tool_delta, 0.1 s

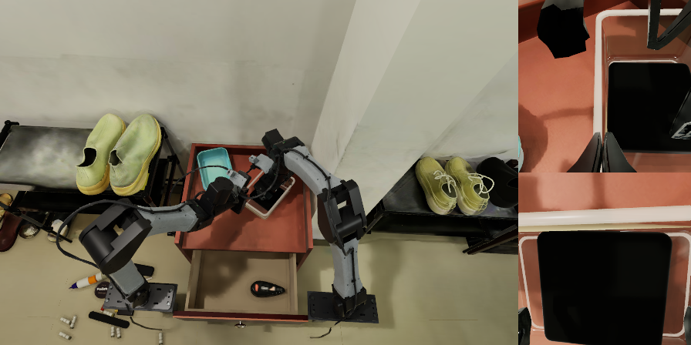R 59 903 464, -20 98 -1, 63 14 76, 97. L -28 894 448, 54 56 62, 79 -8 -61, 4. Camera 1345, 2 86 50, 100 -2 0

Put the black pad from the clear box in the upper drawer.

R500498521498501499501 L502499499501501500496
